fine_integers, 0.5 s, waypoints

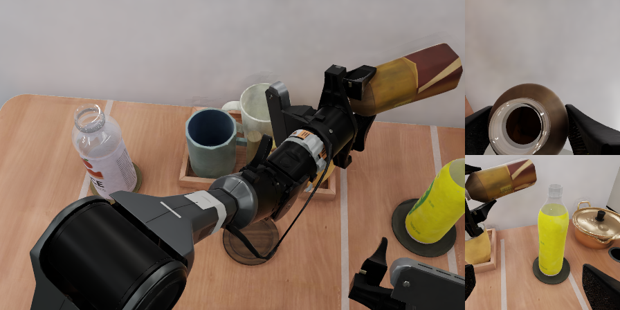R 209 -201 196, 89 -20 -41, -23 -97 0, 99. L 455 -134 196, 83 -55 -8, 25 25 94, 63. Camera 2 -6 703, 54 8 -84, 14 -99 0
20948,-20080,19587,25226,-2900,16354,9866,45470,-13414,19604,13134,10346,4771,6333

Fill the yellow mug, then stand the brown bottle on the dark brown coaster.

20993,-20006,19652,25208,-2853,16444,9980,45666,-13240,19343,13654,10520,4940,2244
